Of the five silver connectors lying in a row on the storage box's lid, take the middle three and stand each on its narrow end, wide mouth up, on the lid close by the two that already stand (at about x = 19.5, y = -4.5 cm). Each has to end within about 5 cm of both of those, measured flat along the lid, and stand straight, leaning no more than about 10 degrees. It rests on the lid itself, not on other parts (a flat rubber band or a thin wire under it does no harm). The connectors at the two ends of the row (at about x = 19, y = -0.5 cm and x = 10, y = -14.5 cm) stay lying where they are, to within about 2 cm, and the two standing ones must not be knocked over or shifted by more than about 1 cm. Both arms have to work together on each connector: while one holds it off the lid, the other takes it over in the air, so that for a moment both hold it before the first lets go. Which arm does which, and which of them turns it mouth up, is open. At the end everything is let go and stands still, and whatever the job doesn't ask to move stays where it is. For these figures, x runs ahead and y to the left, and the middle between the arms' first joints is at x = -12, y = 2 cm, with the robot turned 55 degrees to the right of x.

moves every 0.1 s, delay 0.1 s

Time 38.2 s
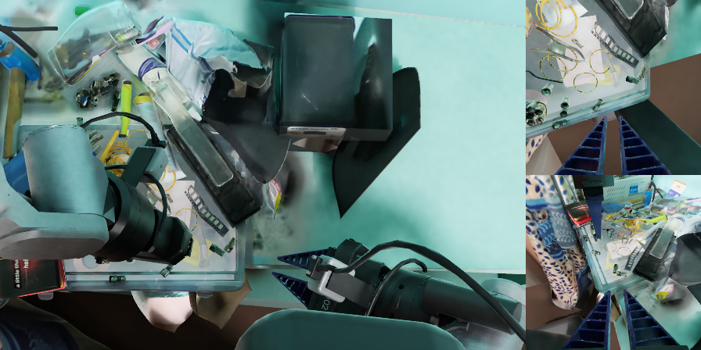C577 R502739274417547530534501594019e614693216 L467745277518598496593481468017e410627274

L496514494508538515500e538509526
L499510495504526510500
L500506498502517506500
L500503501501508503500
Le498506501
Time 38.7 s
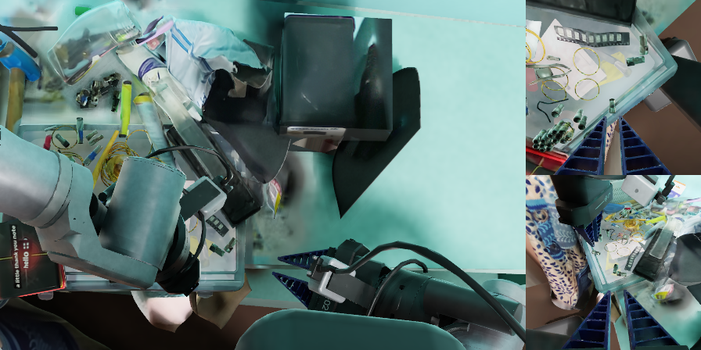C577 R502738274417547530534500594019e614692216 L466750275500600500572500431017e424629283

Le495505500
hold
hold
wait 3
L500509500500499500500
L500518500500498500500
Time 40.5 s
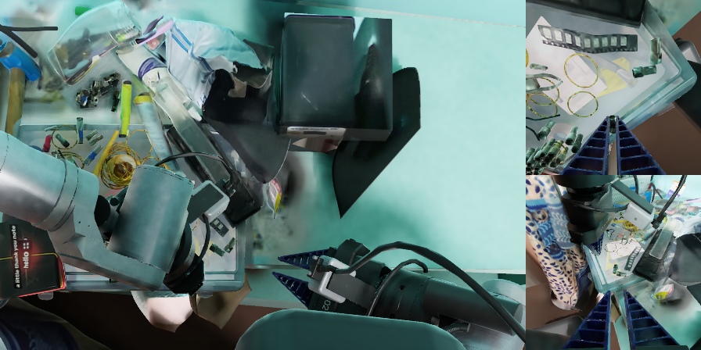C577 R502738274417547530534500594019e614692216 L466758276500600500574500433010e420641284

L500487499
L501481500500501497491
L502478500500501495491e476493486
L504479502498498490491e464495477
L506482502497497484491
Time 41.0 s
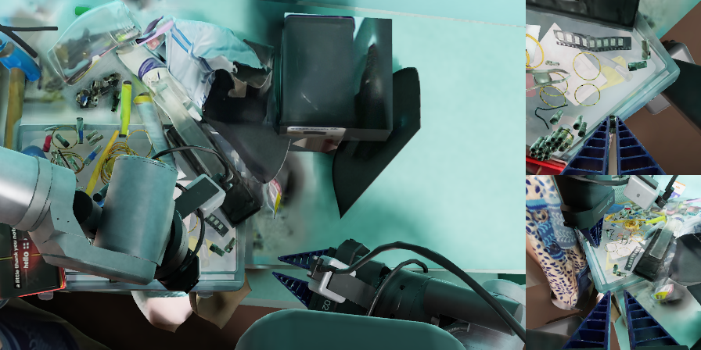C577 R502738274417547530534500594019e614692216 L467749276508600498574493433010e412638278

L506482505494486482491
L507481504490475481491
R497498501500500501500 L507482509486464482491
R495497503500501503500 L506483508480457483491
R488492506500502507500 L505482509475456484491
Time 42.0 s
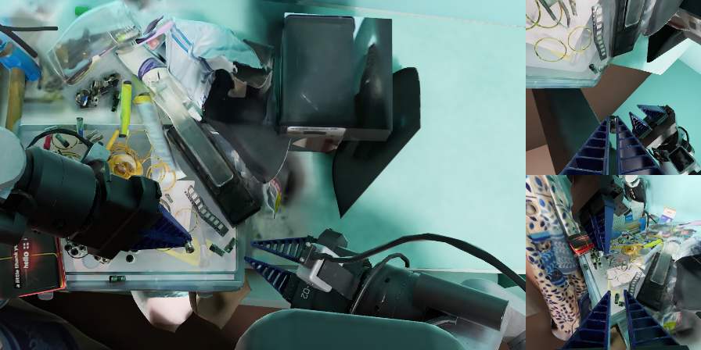C577 R491730279410526536539508592019e608699217 L475730283575565487553454571010e390641257

R478488508499502512500 L504500506462472493491
R480490508499502511500 L503501505464476497491e506507511
R485495504499501507500 L503501504475484499491e506501509
R491497502500500504500 L501502502486491501491
R496499501e500499508 L501500501494496501491
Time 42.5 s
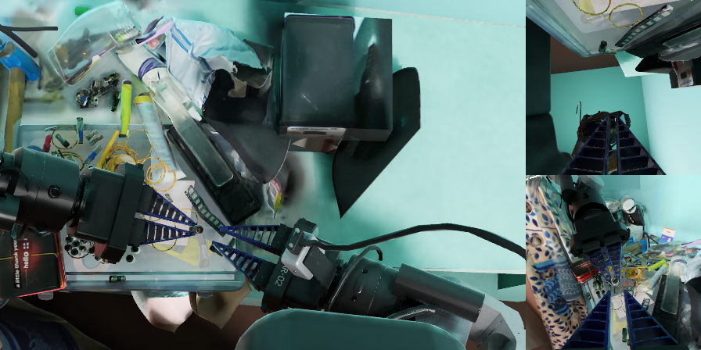C577 R482725282408511538540515591019e604703221 L477730285584553486517499598010e391645260

R498501500
R499502499
hold
hold
R495502502
R490502505
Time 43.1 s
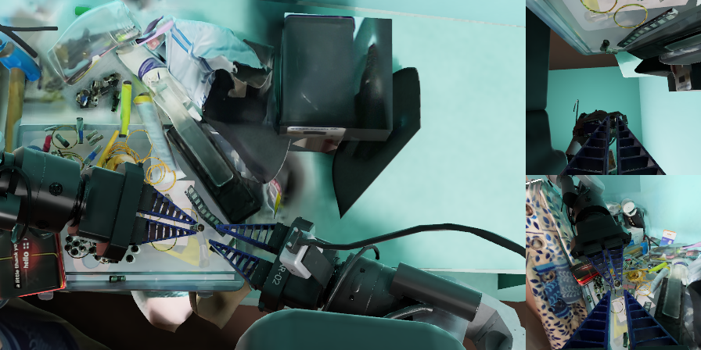C577 R481725283408511538539515591019e603703222 L477730285584553486517500599010e392645261

R490501506
R491501505
R494501504
R497500503
R499501501500500500481
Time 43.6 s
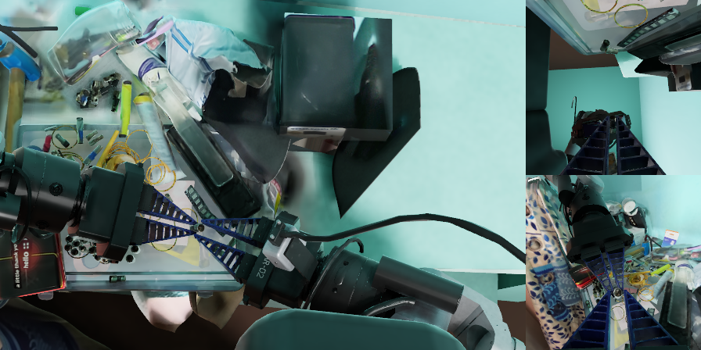C577 R477726285408511538539515591019e598707222 L477730285584553486517500599010e392645261

R499500501500500500481
R500500500500500500491
R500500500500500500491
R500500500500500500491
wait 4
L500500500500500500514
L500500500500500500509
L500500500500500500506
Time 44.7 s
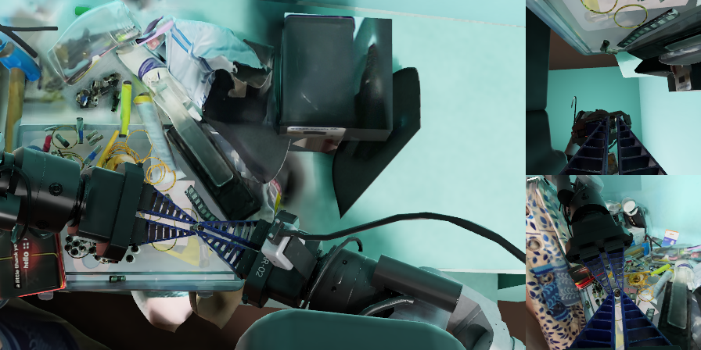C577 R477726285408511538539515591009e598707222 L477730285584553486517500599019e391645260

hold
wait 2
R499500500 L493497501
R499500500500499499491 L486494502
R492505498500496492491 L471494504504502500500
R486508496501493486491 L461494504509505500500
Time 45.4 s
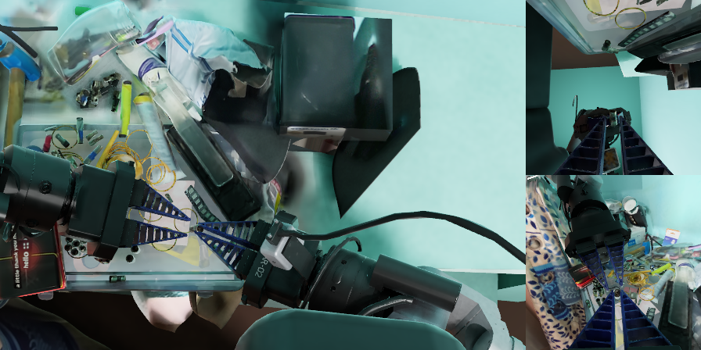C577 R476728284408517535537513592009e595708225 L472727285584553485519498598019e390644258

R479514494502489482491 L458498505520512500500
R474522493503485478491 L461501505528518500500
R472527493502482478491 L463502505533522500500
R472529492501481479491 L464501504536524500500
R476531493501482482491 L473500504535525500500
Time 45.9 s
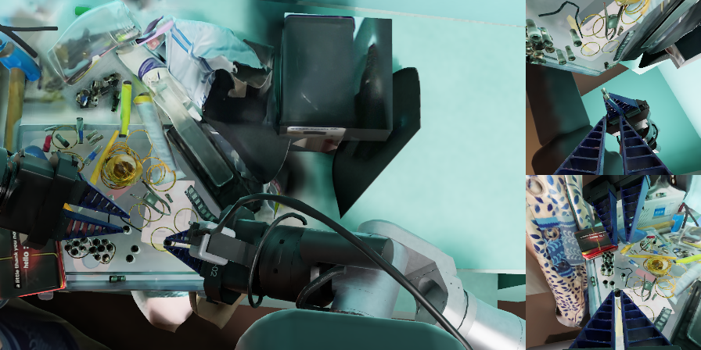C577 R463739280414549511514501599009e582709240 L452727287579560486550451571019e388641253

R479530493500483486492 L482500503534526500500
R489529497500489491491 L493500502534528500500
R495524500500495495492 L498500501534528500500
R499519500 L501499501531527500500
R499513499 L501499500528525500500
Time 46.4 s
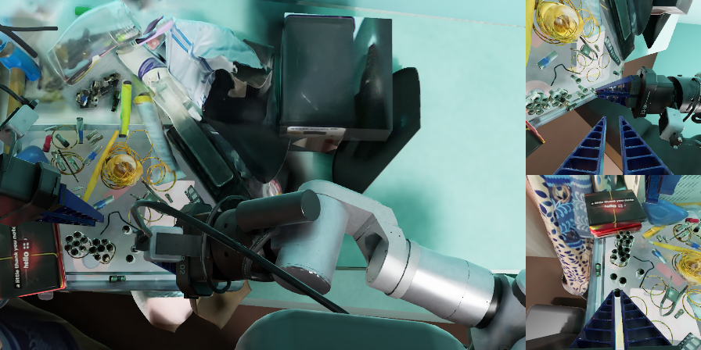C577 R457752278421561497496500600009e572706253 L447728287572569487569428499019e387639250

R500509499 L502498501519518500500
R500506498 L501499500511511500500
R500502499 L500499501506505500500
Re501497503
hold
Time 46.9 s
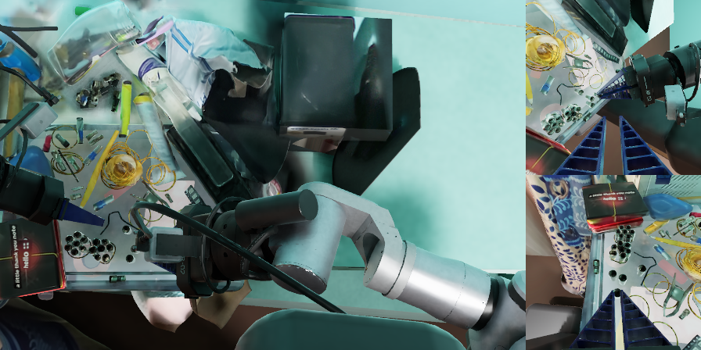C577 R457754278420560497497500600009e571706253 L447727287569571488566431471019e386637248

hold
hold
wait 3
R500500500500500500514
R500500500500500500511
R500501500500500500507
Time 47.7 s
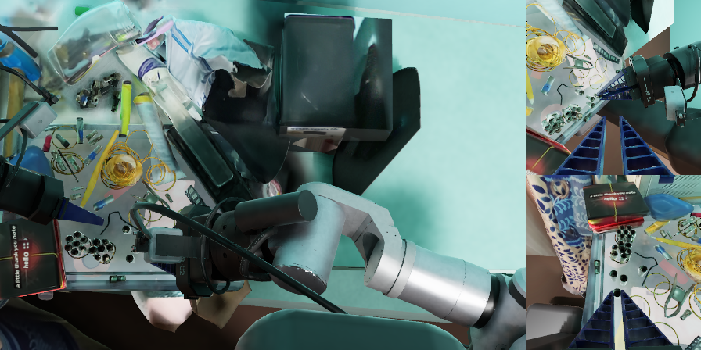C577 R457754278421561497496500600019e572706254 L447727287569571488566431471019e386637248

hold
hold
hold
R503493500
R507486500
R518481501501502501500 L501501500501501502500
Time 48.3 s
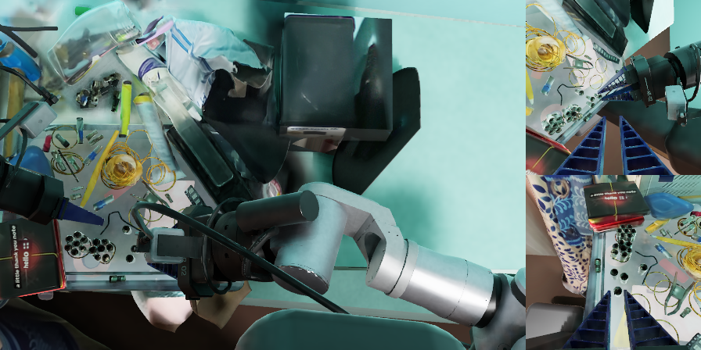C577 R459752278421561497496501600019e576705252 L447727287569571488566431471019e386637248

R528479501501504501500 L502501499502502504500
R544484501501507502500 L513500498510510508500
R554487501501510504500 L521502497517518512500
R561490500501512504500 L535506493522529513500
R563488500501512505500 L541512491525536515500
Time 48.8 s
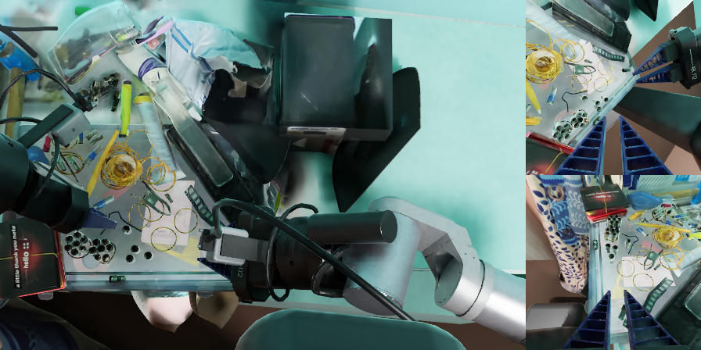C577 R483745279419558510511499599019e596699241 L454730287552585491566453441019e390636252

R564487500501512506500 L547517490523541515500
R565488501501512506500 L546522490521544515500
R561490500501511505500 L544525489517545515500
R557492501500510505500 L543525489514545517500
R539495500500507504500 L534524492511542516500e576506553
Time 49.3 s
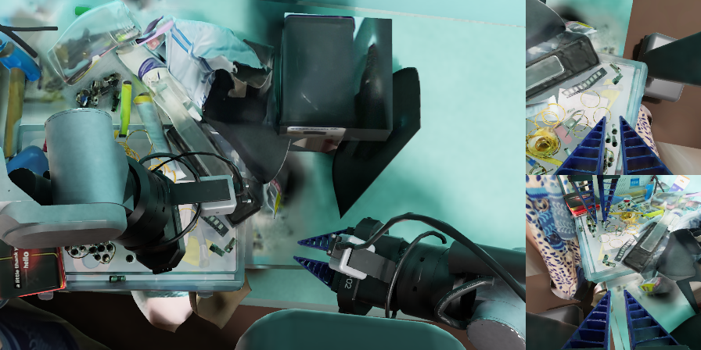C577 R514738279416548526530500595019e619684221 L476742282519598496504495400019e408639274

R526499502500505501500e508484483 L527522495508539515500e575505538
R511499500 L512516500505527512500
R504500501 L506510501503516507500
L501505502502506503500
hold
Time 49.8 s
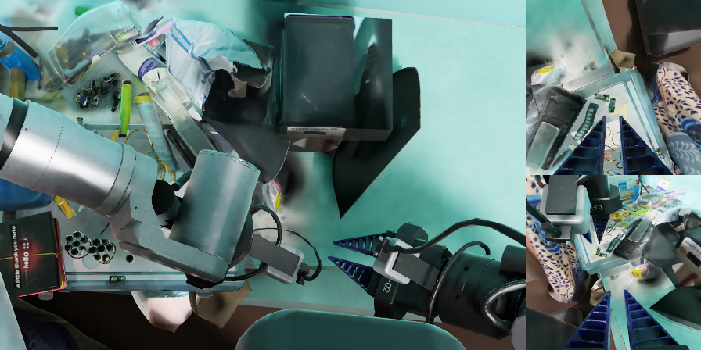C577 R521738279417547530534500594019e623677215 L483750280501600500462500408019e432642289

hold
hold
L499509501500499500500
L499517501500498500500
L499519499
L500517499500498500500
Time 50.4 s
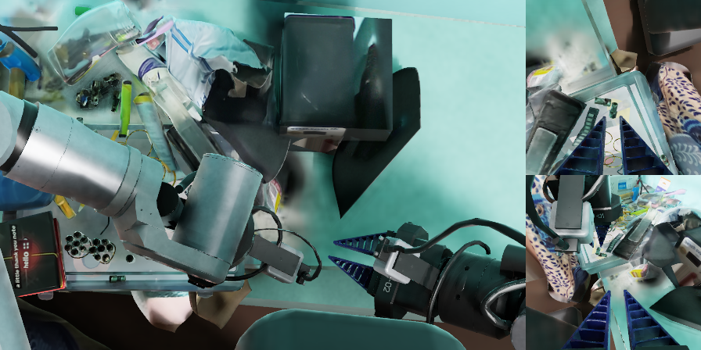C577 R521738279417547530534500594019e623677215 L483755281501600501463501407019e433645289

L500512499
L500507499e496514500
L501503499e495513499
L502501498
L502501499499500500482
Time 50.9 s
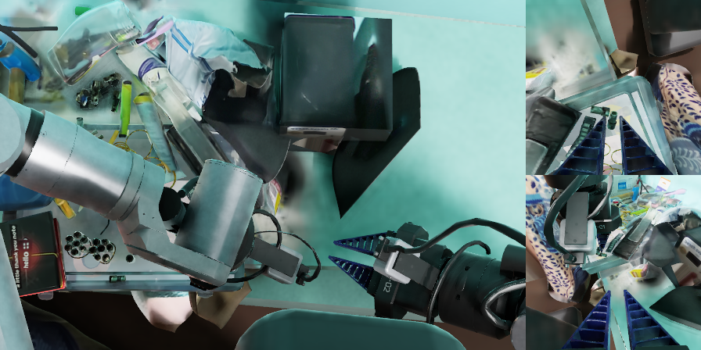C577 R521738279417547530534500594019e623677215 L483758281501600501465501406019e433650289

L501501500500500500482
L501500500500500500490
L501500499500500500490
L501500499500501500490
L500494499
L500487499
